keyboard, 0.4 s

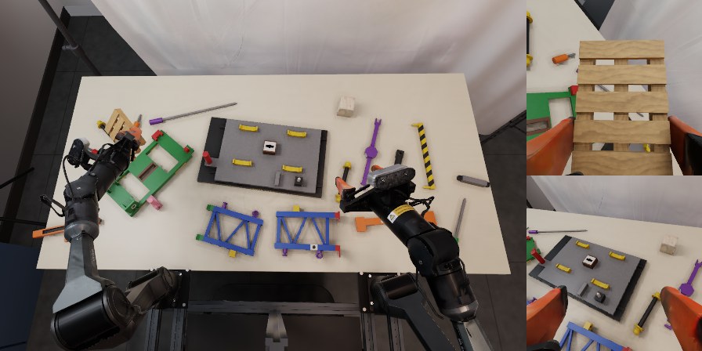R 192 670 230, -33 55 77, 94 14 31, 91. L -371 740 352, 8 55 83, 62 -68 39, 79. Camera 980, -3 94 33, 100 3 0

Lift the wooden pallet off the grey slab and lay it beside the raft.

R> d21 f11 s14 i5 e1 l5 x1 L> a85 f46 s17 k8 j13 x41
